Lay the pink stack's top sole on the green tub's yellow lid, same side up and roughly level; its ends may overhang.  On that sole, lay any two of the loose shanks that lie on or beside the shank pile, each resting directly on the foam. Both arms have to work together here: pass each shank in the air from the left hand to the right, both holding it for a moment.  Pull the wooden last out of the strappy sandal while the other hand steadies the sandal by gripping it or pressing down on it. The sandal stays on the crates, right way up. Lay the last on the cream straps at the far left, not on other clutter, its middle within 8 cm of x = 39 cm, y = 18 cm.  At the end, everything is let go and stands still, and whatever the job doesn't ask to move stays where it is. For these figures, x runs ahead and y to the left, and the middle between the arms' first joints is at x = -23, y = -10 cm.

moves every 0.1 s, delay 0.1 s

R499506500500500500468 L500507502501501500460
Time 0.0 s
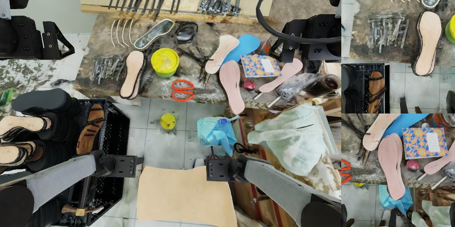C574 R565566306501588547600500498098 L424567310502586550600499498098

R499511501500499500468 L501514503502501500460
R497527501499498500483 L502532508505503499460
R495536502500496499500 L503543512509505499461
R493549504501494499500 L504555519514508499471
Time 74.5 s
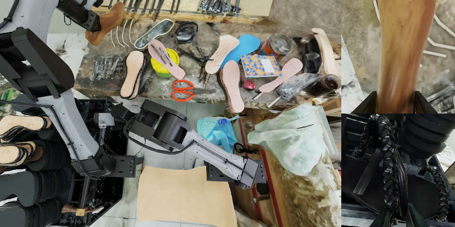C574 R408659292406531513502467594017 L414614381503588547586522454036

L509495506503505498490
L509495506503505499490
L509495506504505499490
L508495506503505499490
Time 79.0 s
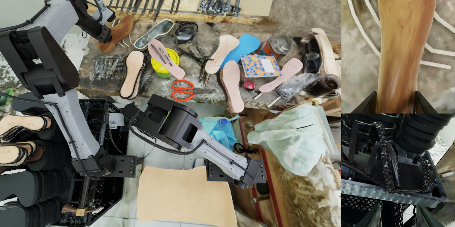C574 R421654290405530513502467594034 L418631384504588547584522450036

R501504499
R501504500
R501504499
R501504500
R501504500
R501503500
R501503500
R501503500
R501503500
R501503500
R501503500
R501503500
R501503500
R501503499 L500501500
R501503499 L501502500
R501503500 L501504500
R500502500 L500505500
L500506499
R500502500 L500507498
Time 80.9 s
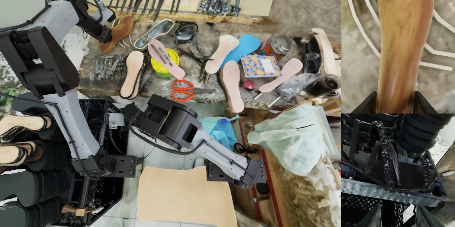C574 R421654290405530513502467594034 L417631385504588548584523450036

R500502500 L501508498
L500509497
L500500500500500500490
L500500500
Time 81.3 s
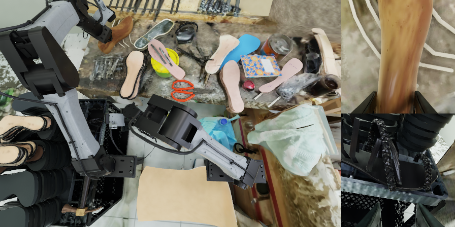C574 R421655290406530513502467594034 L418632385504587548584523451036

hold
hold
L500500499500500500527
L500500499500500500527
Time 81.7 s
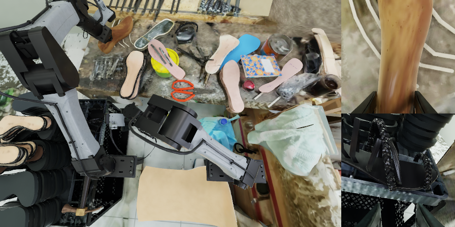C574 R421655290406530513502467594034 L417631386504587549584524451041

L500501498499500500521
L501505492496500500500
L501505491495500500500
L501505491495500500500
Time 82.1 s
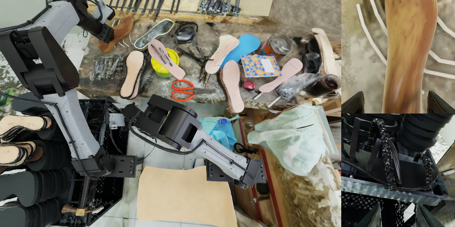C574 R421655290406530513502467594034 L417630387504585552584526452062

L501505492496500500500
L500503494497500500500
L500496492
L499489488
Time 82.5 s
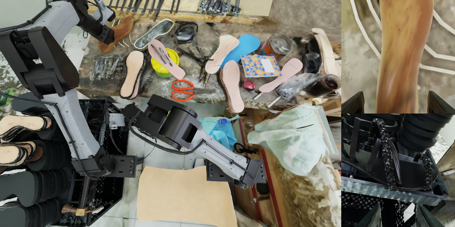C574 R421655290406530513502467594034 L418632385504587549584523451062

L499476479
L498463471
L498458474
L498461480
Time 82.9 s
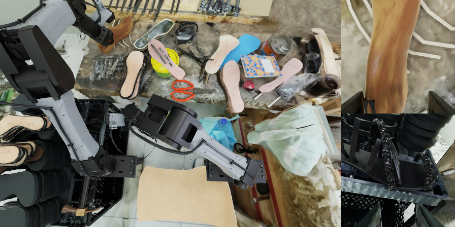C574 R421655290406531513502467595034 L419624378505588547584522450062

L497477486
L496492486
L496500488
L496499490
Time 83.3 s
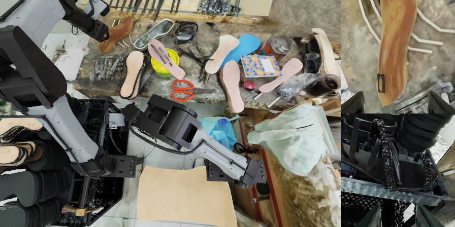C574 R421655290406530513502467594034 L419618376504587549584524451062

L496496494
L496494496
L495494497
L496495497
L495495497
L496495497
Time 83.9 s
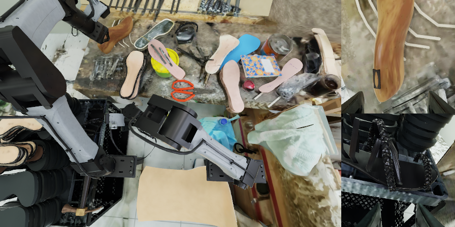C574 R421655290406530513502467594034 L419618374504588548584523451062

L498496499
L500499500
hold
L501502500
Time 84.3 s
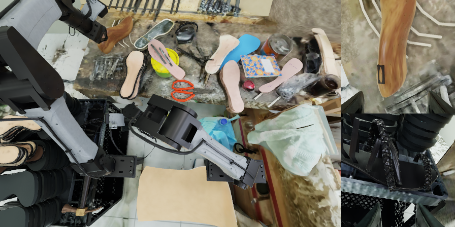C574 R421655290406530513502467594034 L418617374504587549584524451062

hold
hold
hold
hold
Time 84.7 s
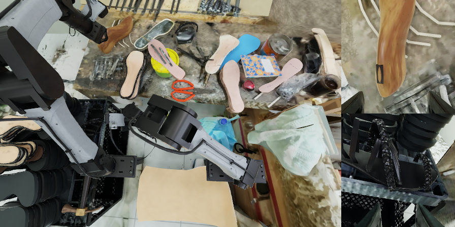C574 R421655290406530513502467594034 L418617373504587548584523450062

hold
hold
hold
hold
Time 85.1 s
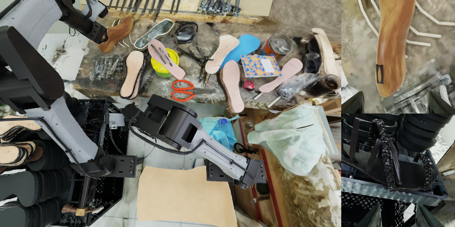C574 R421655290406530513502467594034 L418617373504587548584523450062

hold
hold
hold
hold
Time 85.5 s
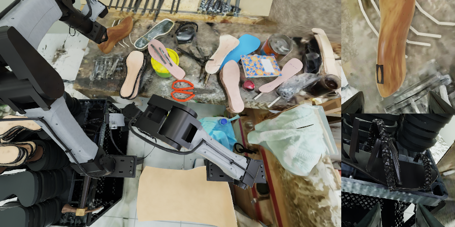C574 R421655290406530513502467594034 L418617374504587548584523450062

hold
hold
hold
hold
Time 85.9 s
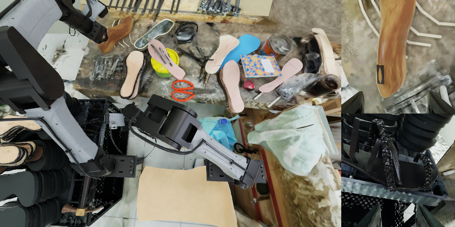C574 R421655290406530513502467594034 L418617374504587549584523450062

done
